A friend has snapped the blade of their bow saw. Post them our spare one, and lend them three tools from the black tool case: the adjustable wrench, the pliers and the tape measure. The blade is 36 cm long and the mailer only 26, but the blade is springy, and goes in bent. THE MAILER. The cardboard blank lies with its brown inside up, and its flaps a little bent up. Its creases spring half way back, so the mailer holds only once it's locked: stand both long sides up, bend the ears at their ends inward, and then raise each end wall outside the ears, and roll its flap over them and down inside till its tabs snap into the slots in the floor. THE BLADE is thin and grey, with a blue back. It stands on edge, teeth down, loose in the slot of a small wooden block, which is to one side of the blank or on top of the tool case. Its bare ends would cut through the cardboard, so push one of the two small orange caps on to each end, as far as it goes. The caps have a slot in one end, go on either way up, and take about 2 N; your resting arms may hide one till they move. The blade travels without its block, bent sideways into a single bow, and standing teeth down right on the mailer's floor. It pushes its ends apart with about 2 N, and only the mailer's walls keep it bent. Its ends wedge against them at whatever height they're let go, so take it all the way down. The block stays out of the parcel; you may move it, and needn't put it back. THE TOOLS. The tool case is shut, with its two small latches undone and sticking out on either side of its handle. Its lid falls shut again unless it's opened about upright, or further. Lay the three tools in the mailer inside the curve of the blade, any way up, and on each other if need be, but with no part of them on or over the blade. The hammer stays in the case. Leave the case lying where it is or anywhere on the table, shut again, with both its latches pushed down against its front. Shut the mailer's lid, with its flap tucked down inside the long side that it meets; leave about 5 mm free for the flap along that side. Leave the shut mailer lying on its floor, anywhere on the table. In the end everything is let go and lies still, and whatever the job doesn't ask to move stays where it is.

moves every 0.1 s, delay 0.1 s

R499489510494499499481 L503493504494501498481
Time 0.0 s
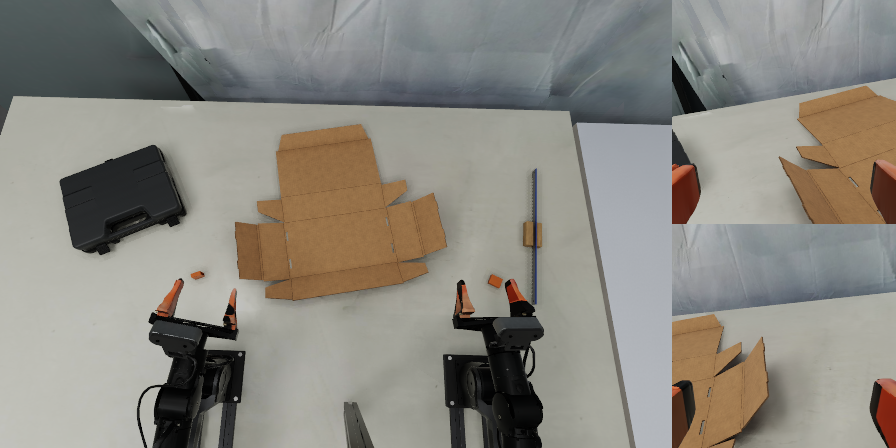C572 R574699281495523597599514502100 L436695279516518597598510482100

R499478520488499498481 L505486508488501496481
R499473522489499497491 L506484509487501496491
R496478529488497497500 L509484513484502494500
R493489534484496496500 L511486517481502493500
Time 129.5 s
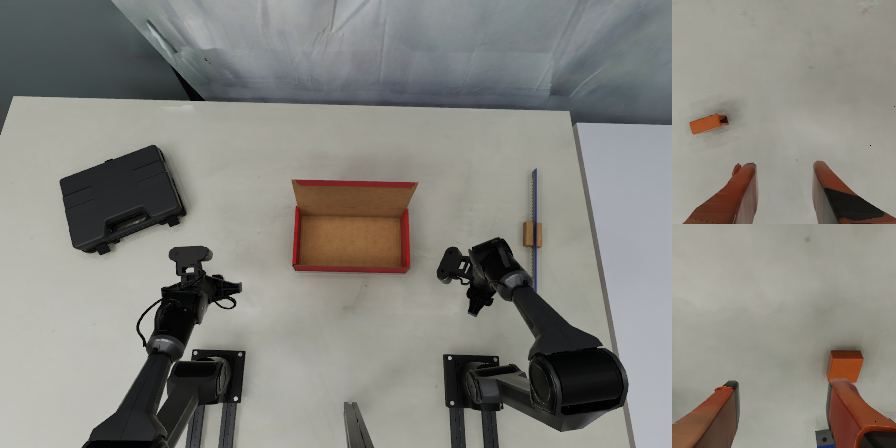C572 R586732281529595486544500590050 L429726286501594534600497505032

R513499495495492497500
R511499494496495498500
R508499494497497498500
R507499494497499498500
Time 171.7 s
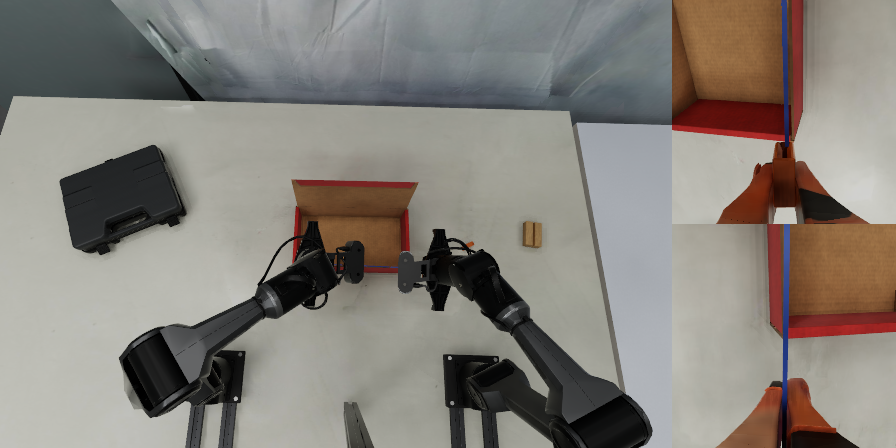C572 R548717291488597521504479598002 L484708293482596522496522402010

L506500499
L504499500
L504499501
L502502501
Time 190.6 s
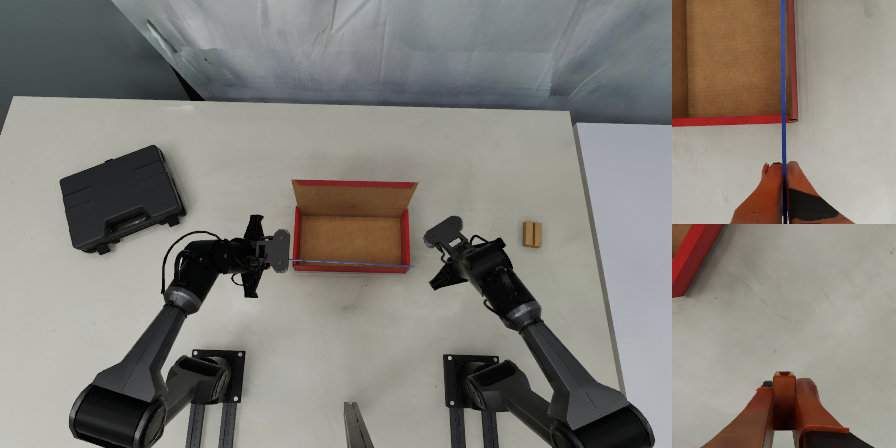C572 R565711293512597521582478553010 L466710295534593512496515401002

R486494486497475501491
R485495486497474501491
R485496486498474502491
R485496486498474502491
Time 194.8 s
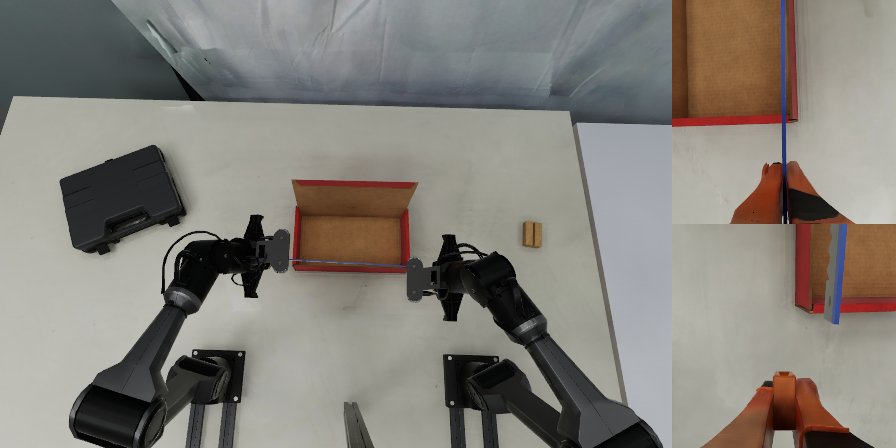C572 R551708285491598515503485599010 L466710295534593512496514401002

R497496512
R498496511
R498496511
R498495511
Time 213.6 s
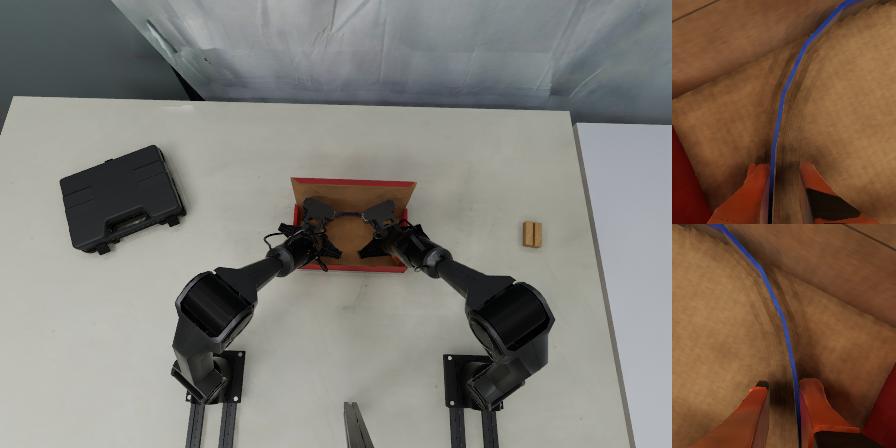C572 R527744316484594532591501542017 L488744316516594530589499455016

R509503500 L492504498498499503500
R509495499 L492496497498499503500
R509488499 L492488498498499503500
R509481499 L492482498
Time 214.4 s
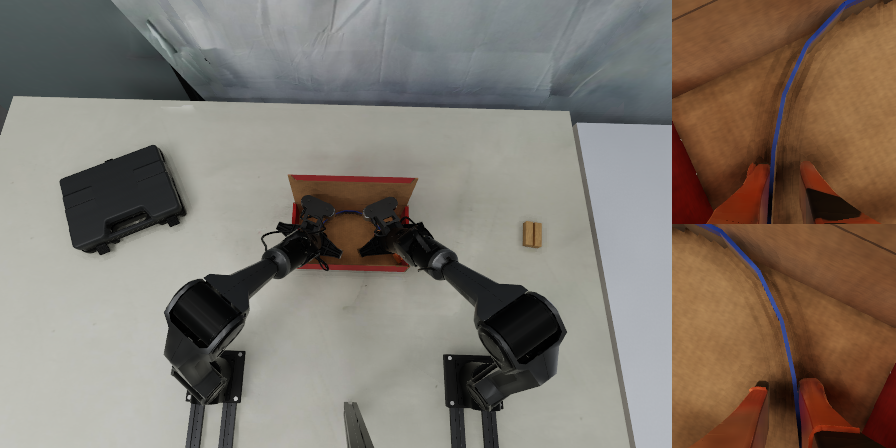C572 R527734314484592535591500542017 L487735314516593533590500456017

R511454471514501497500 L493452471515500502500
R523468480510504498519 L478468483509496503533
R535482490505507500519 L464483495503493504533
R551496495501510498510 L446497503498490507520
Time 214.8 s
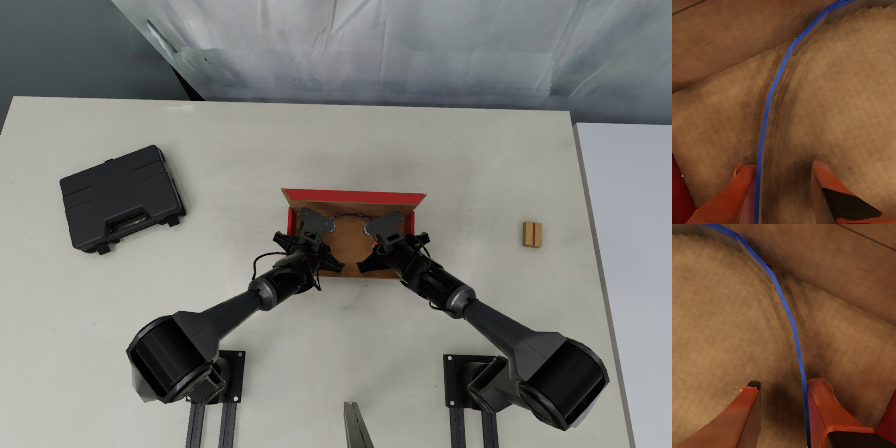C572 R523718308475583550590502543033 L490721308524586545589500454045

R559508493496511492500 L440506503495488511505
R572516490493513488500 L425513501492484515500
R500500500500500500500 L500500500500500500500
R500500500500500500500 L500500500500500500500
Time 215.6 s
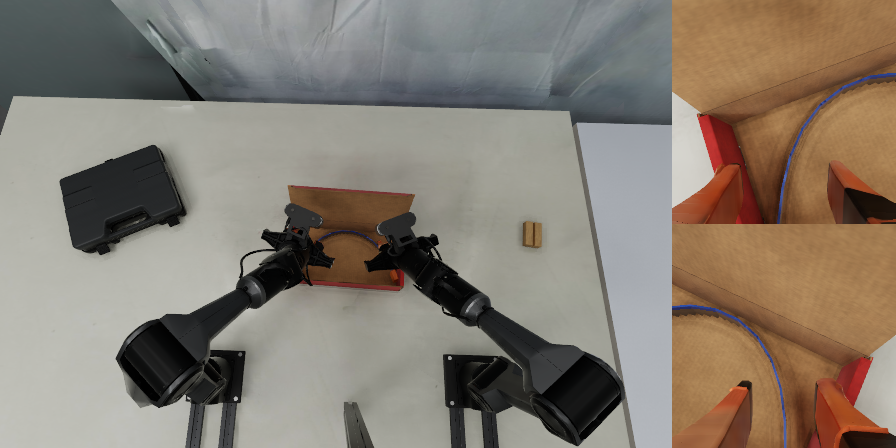C572 R528719308476583551592504538035 L483723310518588544591501460049

R500497502 L504496500
R502499496496504497465 L501497494497497503460
R503502490491508493465 L498499487493493507460
R505503485488512491480 L495500483489491510466
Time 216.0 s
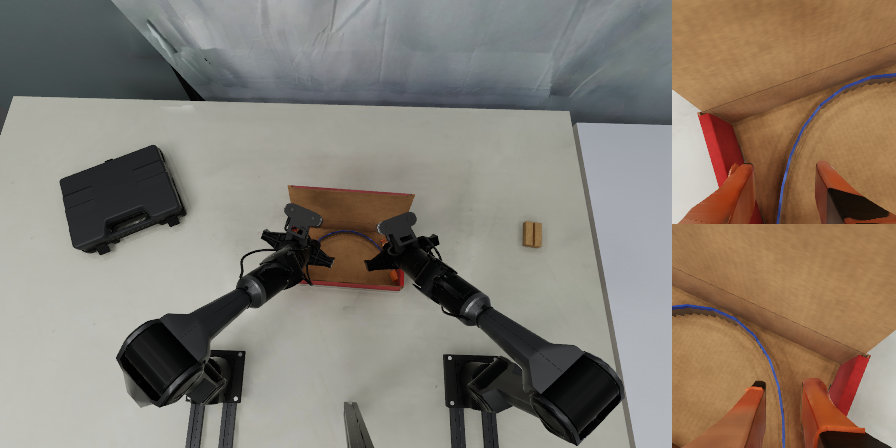C572 R529719307480585549594502534001 L482723309514589542593503463016

R505504482486513490500 L494501480488490511485
R506505482486514490500 L494502479487489511500
R506506482486514489500 L494503479487489511500
R507506482486514489500 L494504480487489511500
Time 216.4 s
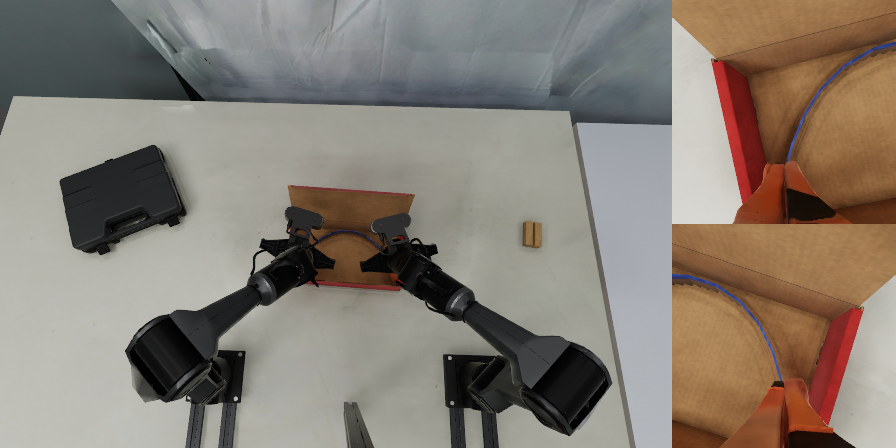C572 R530722301497593537598495521000 L479725303498596529596510475000

R507506482486514489500 L493506480487489511500
R507506484486513490500 L494510484490492509500
R506506486488512492500 L495513487493495506500
R505505488490510493500 L497512491496497504500
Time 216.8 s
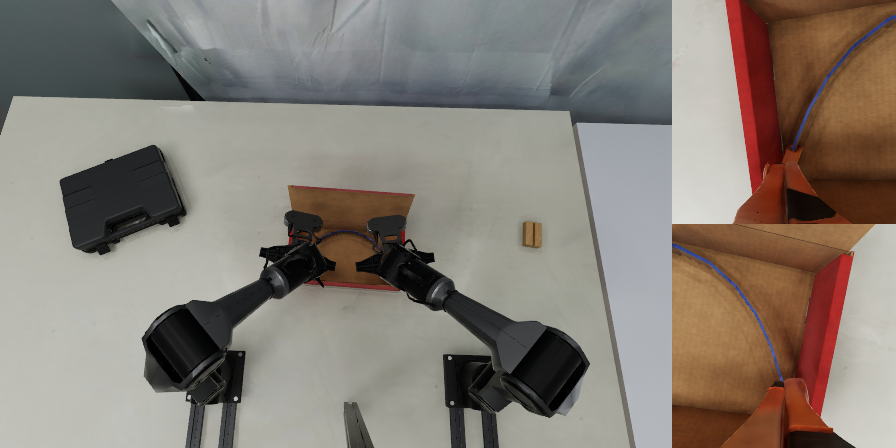C572 R532724297512597522599486508000 L475729298485597516597518485000

R503502492494506495500 L500507493498499502500
R503503494496504497500 L500503494
R503504495498503498500 L501500495
R503505495498503498500 L502499496
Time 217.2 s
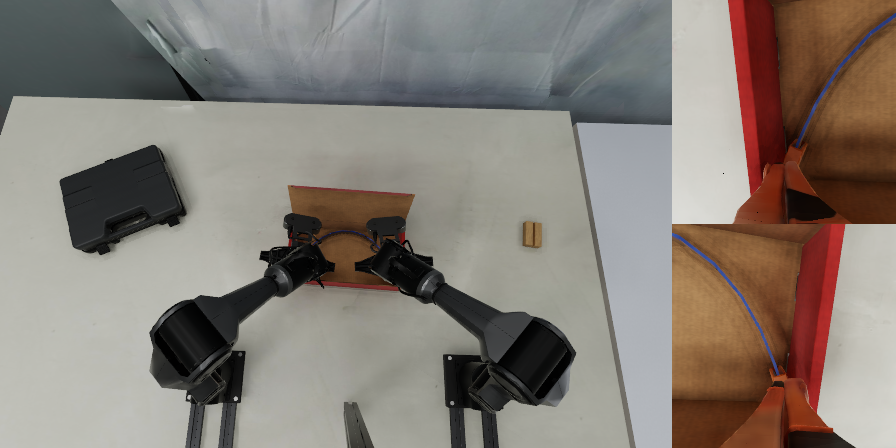C572 R532726295516597516598483503000 L475731297483597514597519487000

R504506495498502498500 L503499496
R504507494497502498500 L503499496
R504508494497502498500 L503499496
R503507495498502498500 L503499496
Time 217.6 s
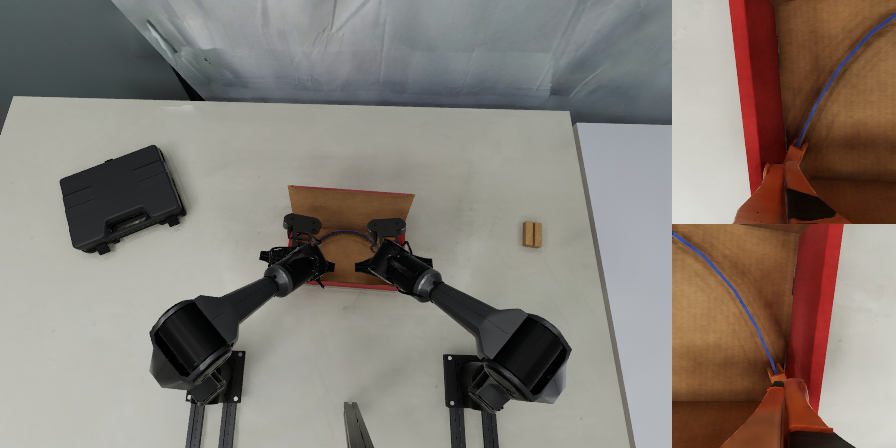C572 R533729294518597513598481502000 L475731297483597514597519487000

R503504496 L503499496
R502501497 L502499497
R501500498 L500499498
R501500498
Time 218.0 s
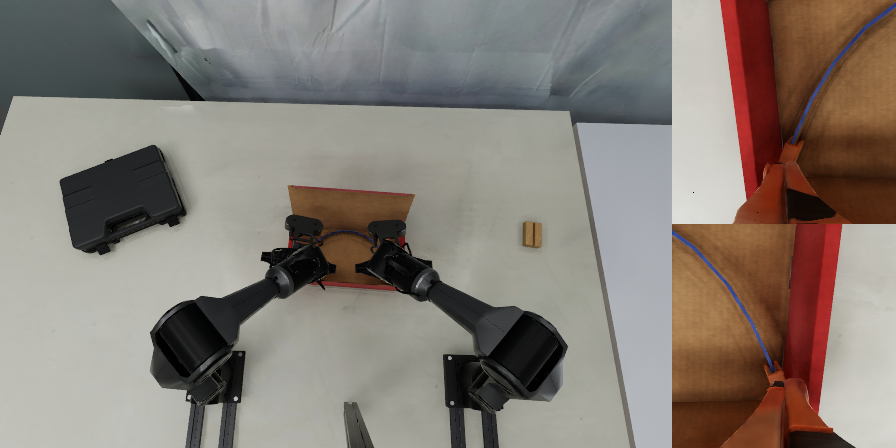C572 R534730293519597512598480501000 L475731297483597514597519486000

R501500498
R501499498
R501499499
hold
R501499498
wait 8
R502507498 L499509499
R502514497 L498516499
R501514498 L499515500
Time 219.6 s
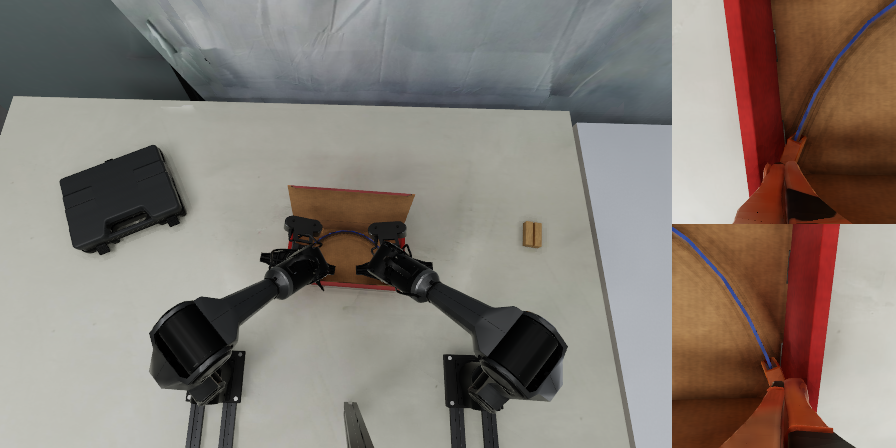C572 R535731292521597511598479500000 L474731296482597513597520486000

R498514502 L501515502
R498514503 L502515504
R498514503 L502516504
R498513503 L502515504
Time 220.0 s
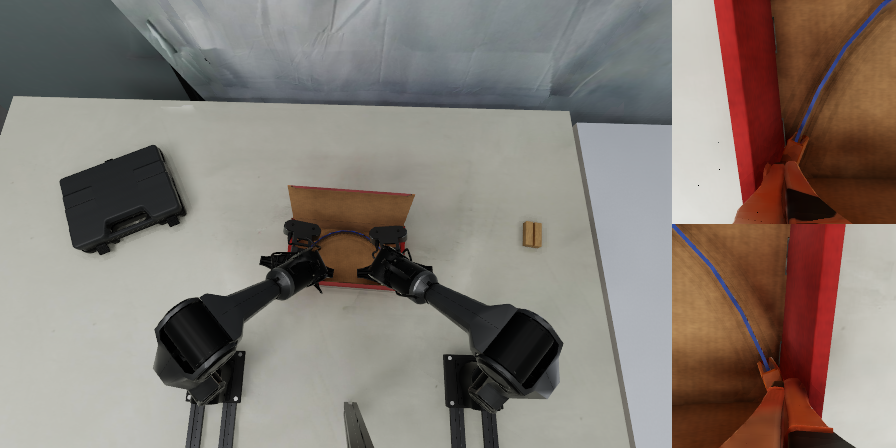C572 R535735291521597511598479500000 L474736295482597513597520486000

R498510503 L502511503
R498510503 L501510503
R499511502 L501511503
R499512502 L501512503
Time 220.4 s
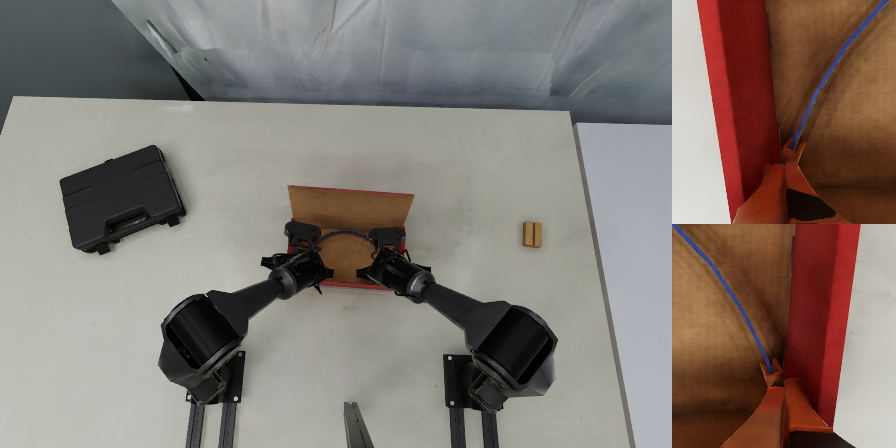C572 R535738292520597511598480500000 L474738295482597513597520486000

R499511502 L501513503
R500508502 L501512502
R500507501 L500511502
R500507501 L500510502
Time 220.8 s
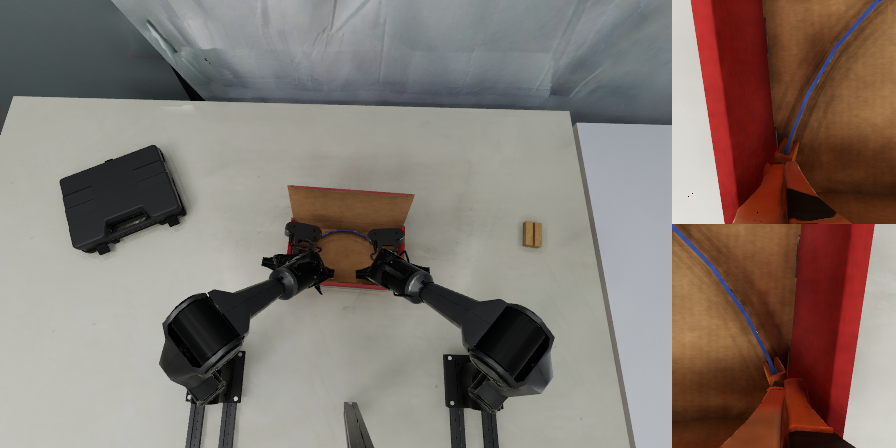C572 R534739292520597512598480500000 L474739296482597514597520486000

R500507501 L500510502
R500507501 L500510502
R500507501 L500511502
R500507500 L500510502
R500507500 L500510501
R500506501 L501510501
R500506501 L501510501
R500506500 L501510501
R499506500 L500510501
R500506501 L500510501
R498496501 L502500502
R497486501 L503490502
R497478502 L504481502
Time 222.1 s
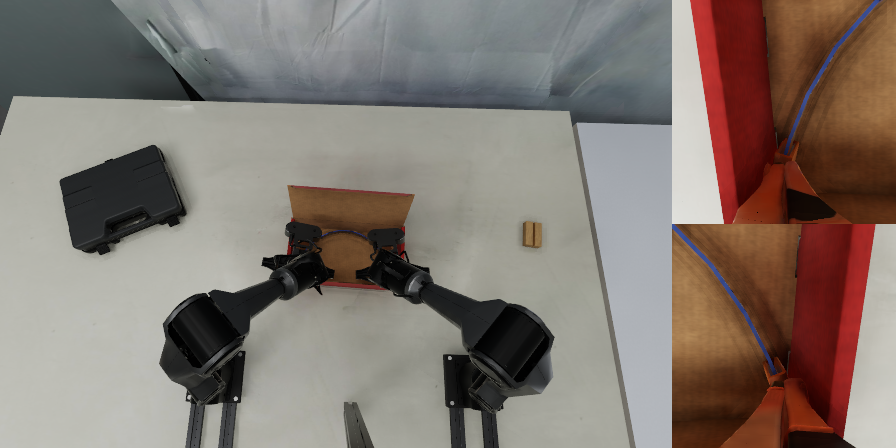C572 R534738292520597512598480500000 L474739296482597515597520486000

R495470502 L505473503
R496464500504499501500 L504466502504500499500
R497462499507499501500 L503464501508499499500
R497462498509500500500 L502464499510499499500
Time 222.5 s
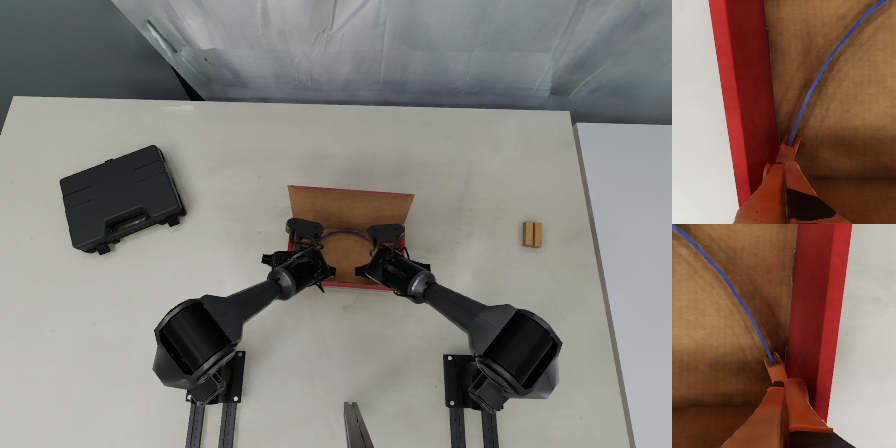C572 R533730292520597515598480501000 L475731295483597516597520485000

R498462498511501500500 L502464500512499499500
R506472498508498503536 L487476498506501498540
R515483498505495507536 L471489495499503497540
R521493498502492508525 L460498493494506497538
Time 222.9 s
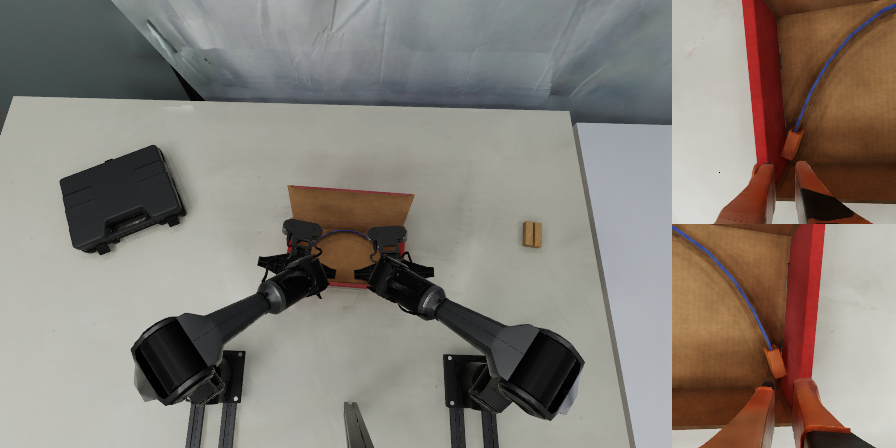C572 R534723291519596523598481500021 L474723294484596524597520486022

R513496500501493507506 L472500496495504497518
R514492503502493507500 L475500500497502496506
R520488506504492508500 L471500504497499495500
R526486508504491509500 L462500506497498494500
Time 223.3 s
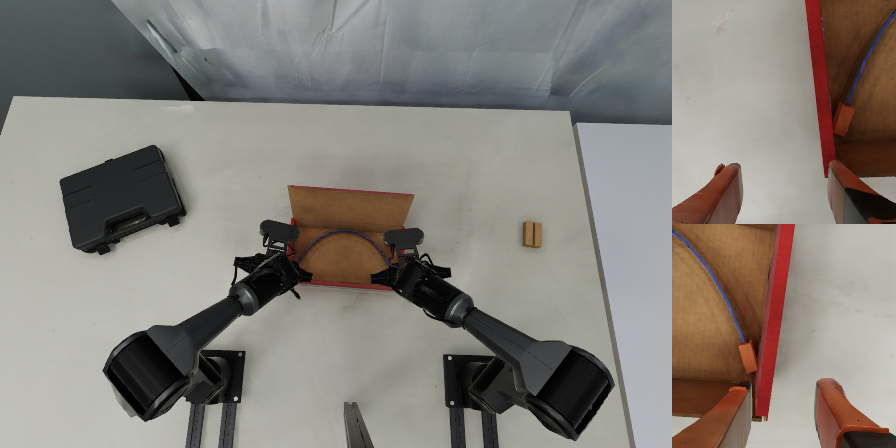C572 R542722290510596525599488508036 L460724293486598517597517482050

R528484510505491508500 L461499511497496494500
R529482510506491507500 L462497516499494494500
R529480511507492506500 L463496519500492495500
R518484508506494505500 L477496514501494496500
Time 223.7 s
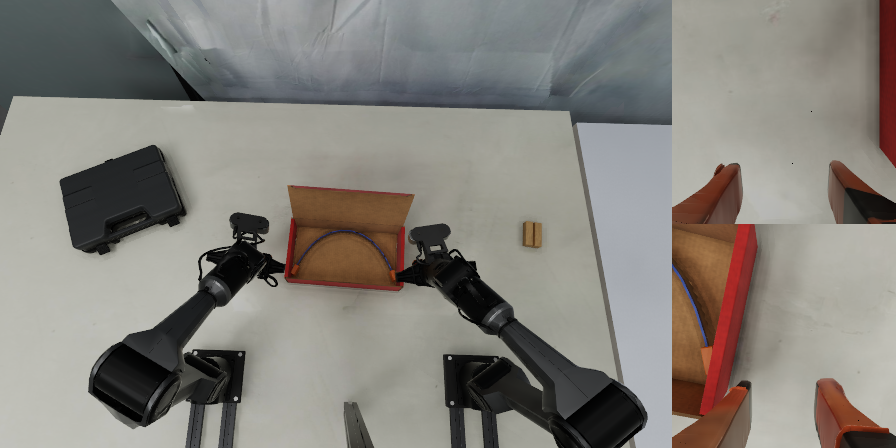C572 R553718293500596529599495516036 L446725296490599511599511488050

R518488504508494505500 L477495517501494496500
R522491501510494505500 L474494522502492496500
R528491500511493505500 L467493527502490496500
R518491502509495504500 L478494521503493497500
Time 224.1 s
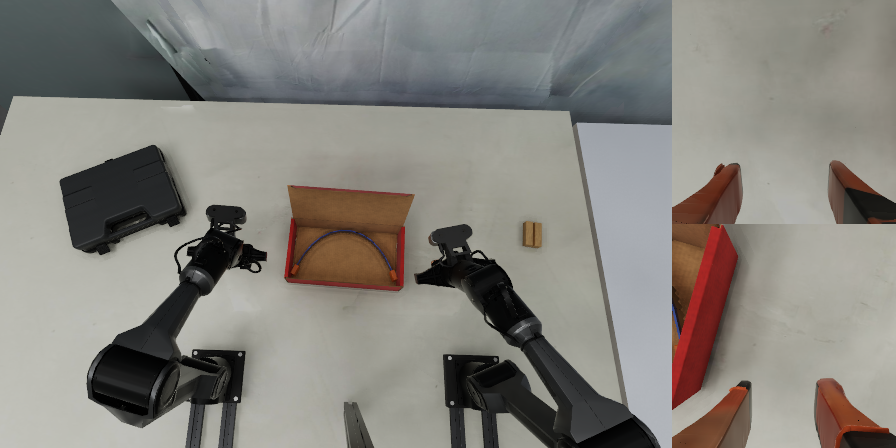C572 R561717293494593535598498521036 L437724301493599509600508498050

R506492503506496503500 L477495521503494498500
R500492504504498502500 L472495523503493498500
R499492504504499501500 L465494527503491497500
R499492504503500501500 L475494520503493498500
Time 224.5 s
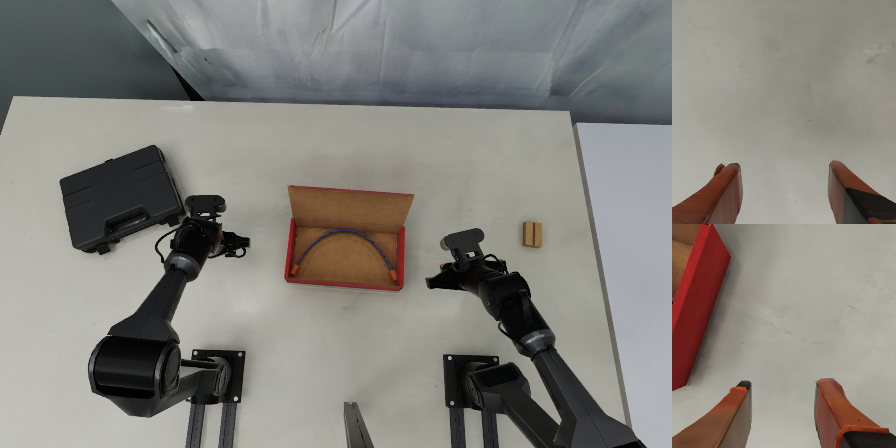C572 R563717293492592537597499524036 L429724305494599509600506505050

R499492504503500501500 L475495519503493498500
R498493503503500501500 L470496520503493498500
R498493503503500501500 L462496523503491498500
R498493503503500502500 L473495517503494499500
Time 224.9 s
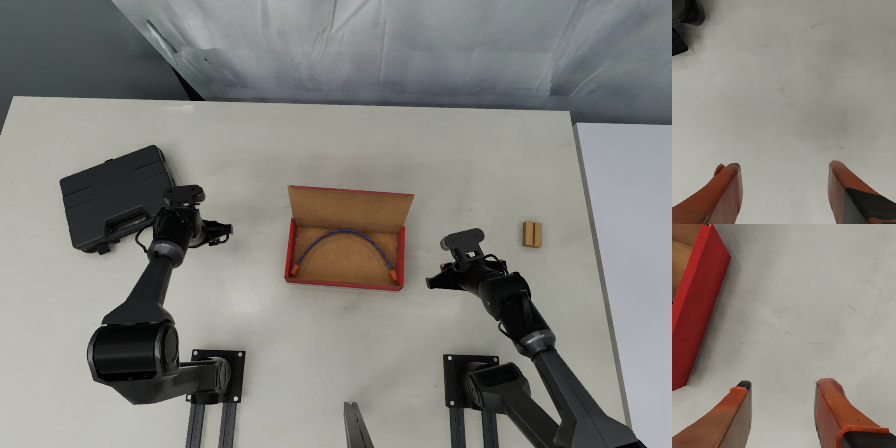C572 R563717293492592537597499524036 L420724311495599510599504514050

R499493504503500501500 L472496515503494499500
R498493503503500501500 L467496515503494499500
R499492504503500501500 L459497518504493499500
R498493503503500501500 L471496514503495499500
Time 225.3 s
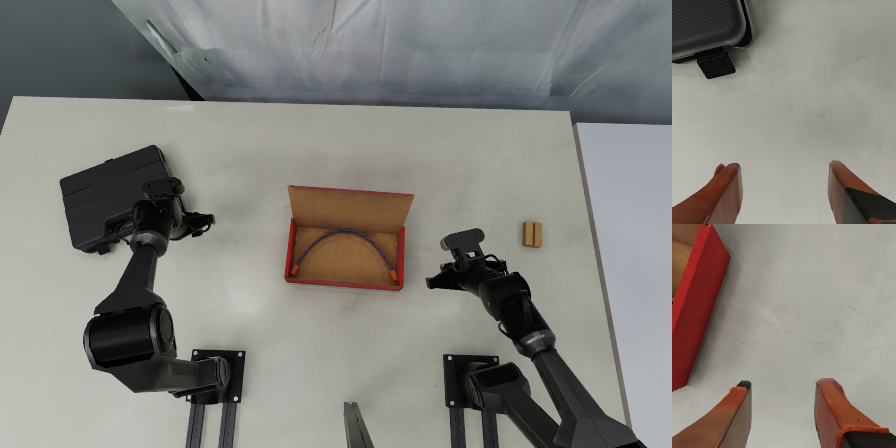C572 R563717293492592537597499523036 L410724315495599511598502522050

R498492503503499501500 L470497512503495500500
R498492503503500501500 L465497513504494500500
R499492504503500501500 L458498513504493499500
R499493504503500501500 L469497511504495500500
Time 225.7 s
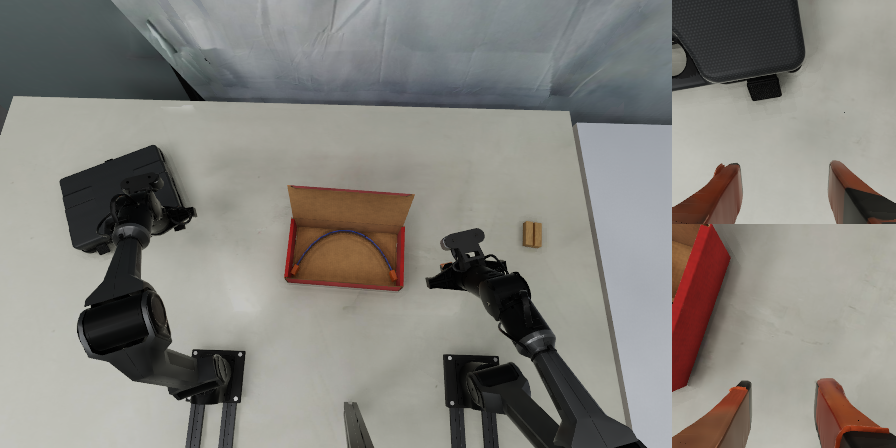C572 R563717293492592537597500523036 L397725318495599512596501529050

R499492504503499501500 L469497509504496500500
R498493503503499501500 L464498509504495500500
R498493503503500501500 L460498510505495501500
R499493504503500501500 L468497508505496501500
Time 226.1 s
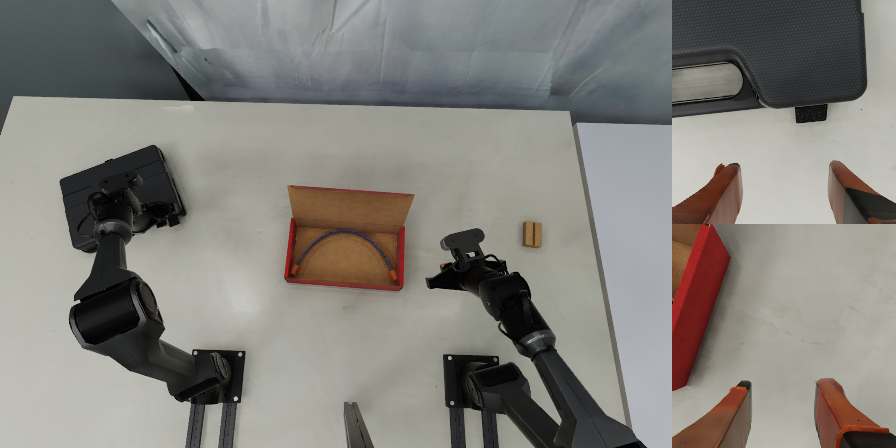C572 R563717293492592537597499523036 L389725320496599513594500534050

R498493503503500501500 L473497507504497501500
R498493503503499501500 L475497506504497501500
R498493503503500501500 L475497506504497501500
R499493503503500501500 L478497505504498501500
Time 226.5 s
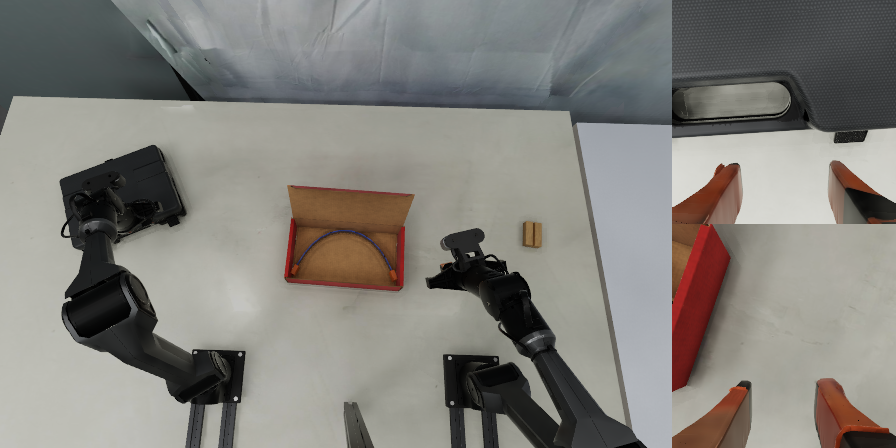C572 R563717293492592537597499523036 L379727320495599514593499538050

R498492504503500501500 L481496505504498501500
R499492504503500501500 L484495506504498502500
R499492504503500501500 L485495506504498502500
R499493503503499501500 L486496506504499502500
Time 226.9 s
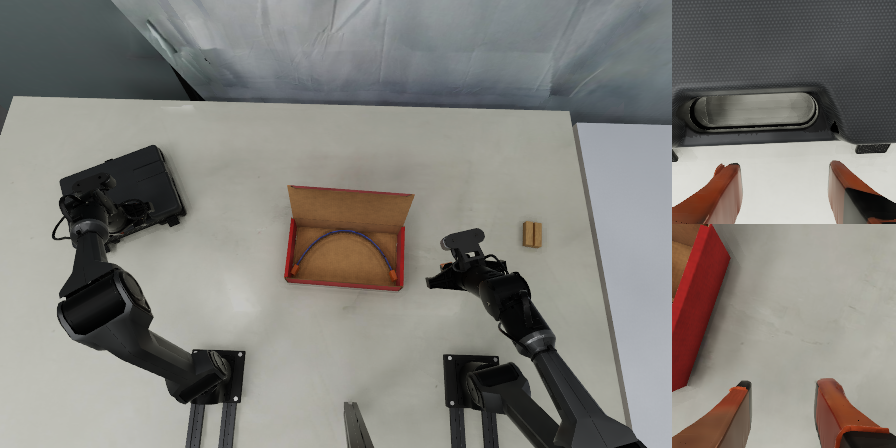C572 R563717293492592537597500523036 L375727320495599516592499539050

R498493503503499501500 L485496505503499501500
R498493503503500501500 L486495505503499501500
R498493504503500501500 L489495505503499501500
R498492504503500501500 L493495504503499501500
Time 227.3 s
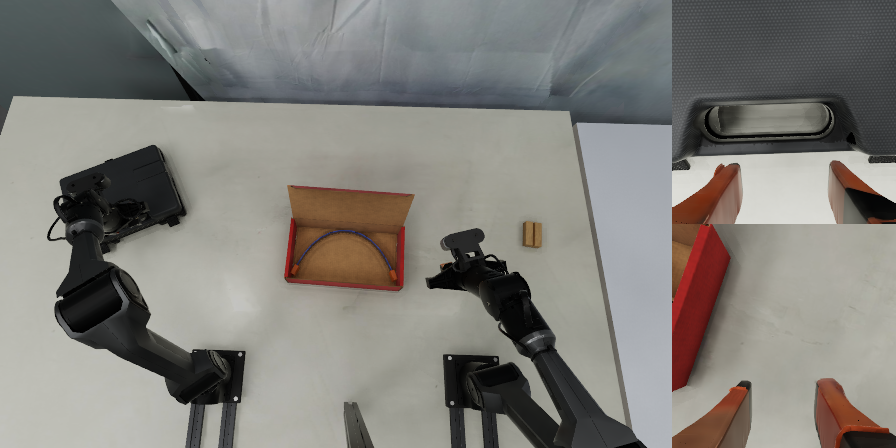C572 R563717293492592537597500523036 L372728321494598516592499540050

R499492504503500501500 L495495504
R499493503503500501500 L495495504
R499492504503499501500 L495495504
R498492503503499501500 L495495504
R498493503503500501500 L495495504
R499493503503500501500 L496496503
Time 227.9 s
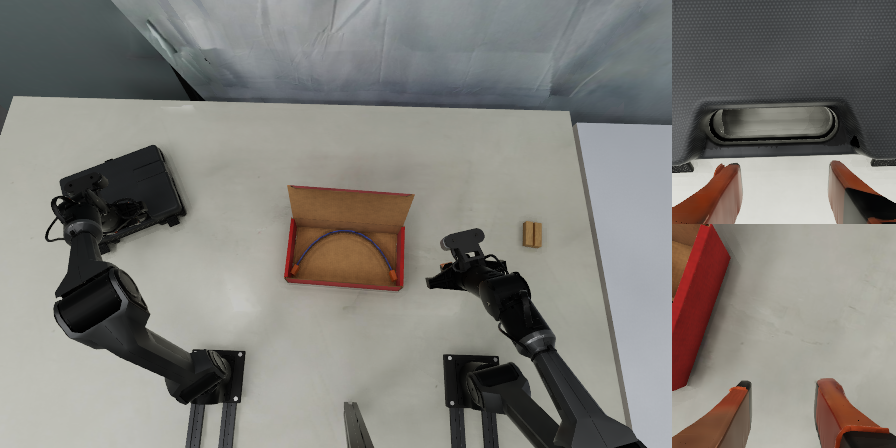C572 R563717293492592537597499523036 L372727321494598518592498540050

R498493504503500501500 L498498502
R498493504503500501500
R498492503503500501500
R499492503503500501500
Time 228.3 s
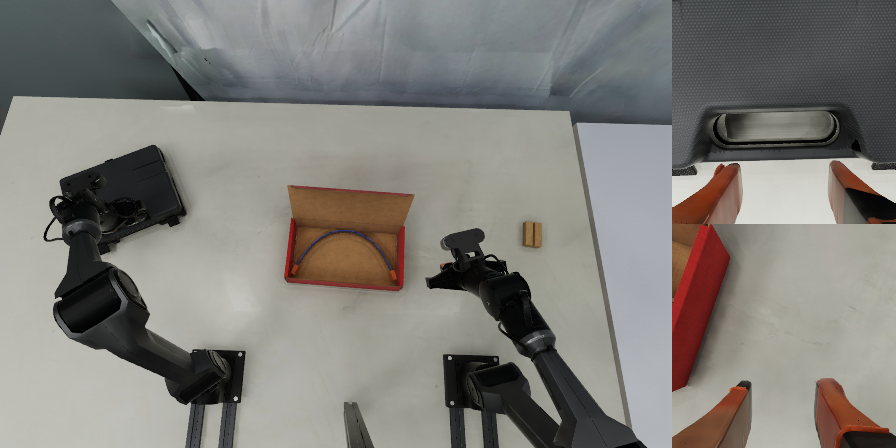C572 R563717293492592537597500523036 L371727321494598518591498540050

R499493504503499501500
R499493504503499501500 L494511507494500498500
R498493503503499501500 L489524512487500495500
R499493503503500501500 L491527510485500495500
R499493504503500501500 L497525501488499496500
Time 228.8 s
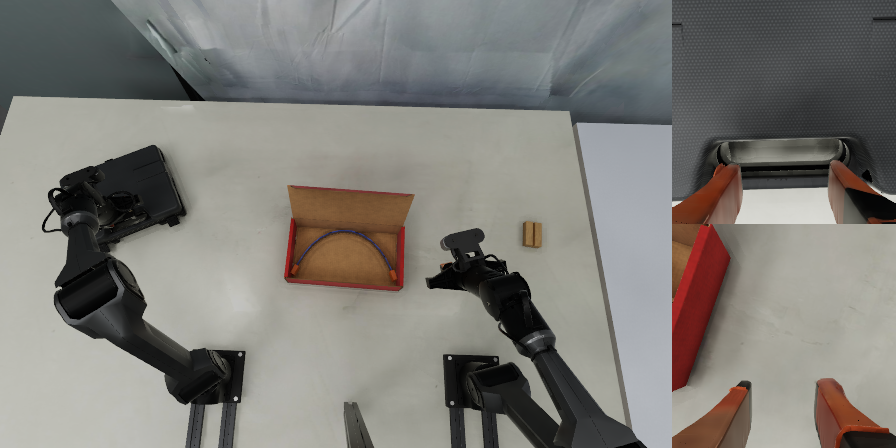C572 R563717293492592537597499524036 L367732326497599512591498541050

R498493503503500501500 L502520497493500498500
R498493503503500501500 L503517498497500499500
R498492503503500501500 L503517499
R499492504503500501500 L511513491
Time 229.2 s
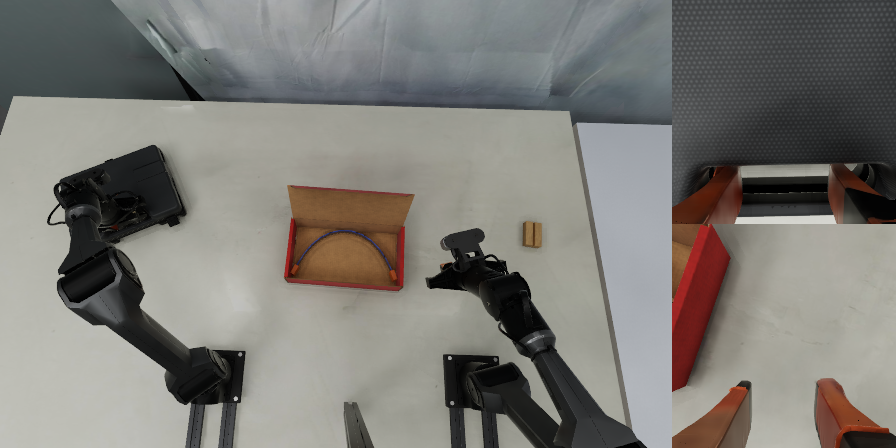C572 R563717293492592537597500523036 L367737325499600507591498541050

R499493504503500501500 L518510483
R499493503503499501500 L524505479
R498493503503499501500 L528505473497499499500
R498493503503499501500 L532507468495499498500
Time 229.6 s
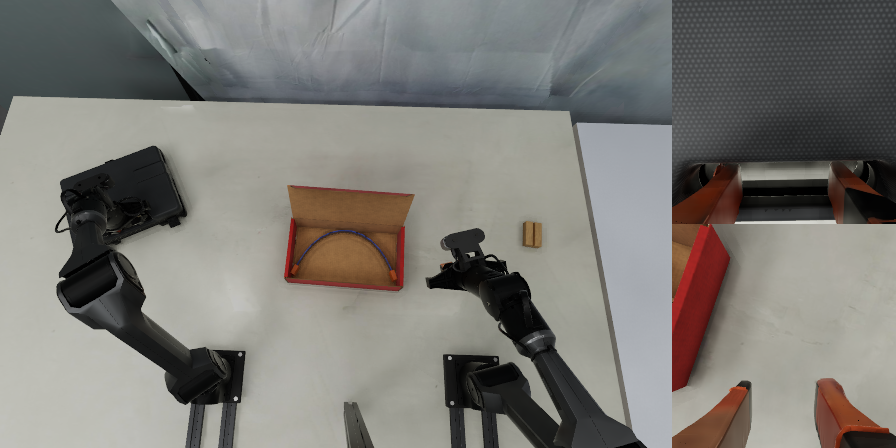C572 R563717293492592537597500523036 L370738323495599512591500541050

R498492504503499501500 L533509466494499497500
R498493503503499501500 L533510465493499496500
R498493503503499501500 L533511464492499496500
R499493504503500501500 L534512463492499496500
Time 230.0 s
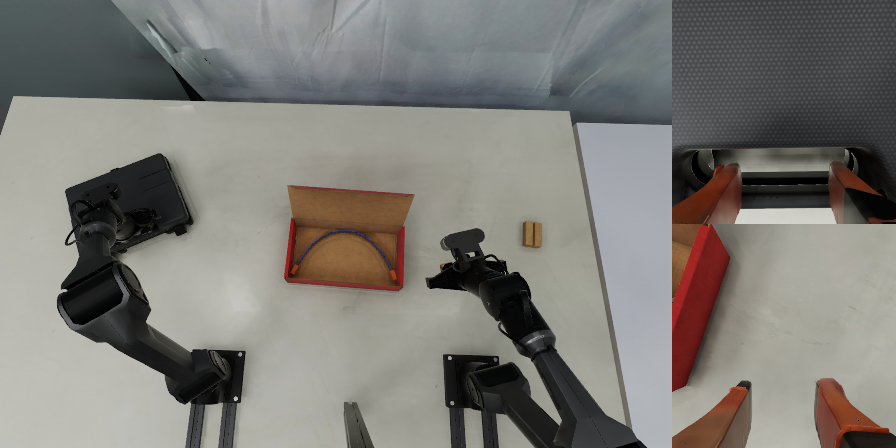C572 R563717293492592537597500523036 L377737317494599514591500542050

R499493504503500501500 L535513462492499496500
R498492503503499501500 L536514461492500495500
R498493503503500501500 L536514460491500495500
R498493503503500501500 L537515459491500495500
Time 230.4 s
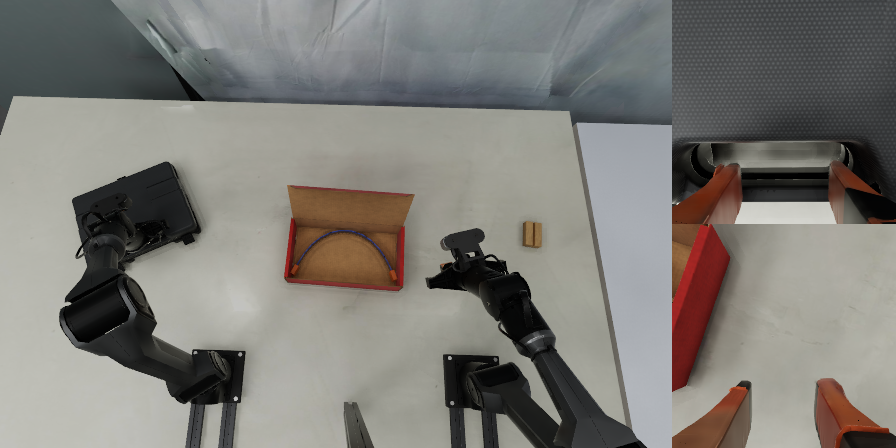C572 R563717293492592537597500523036 L383736311492599515590500543050

R498493503503500501500 L537514459491500495500
R499493504503500501500 L537515458491500495500
R499493504503500501500 L536515457490500495500
R499492504503499501500 L536515457490500495500
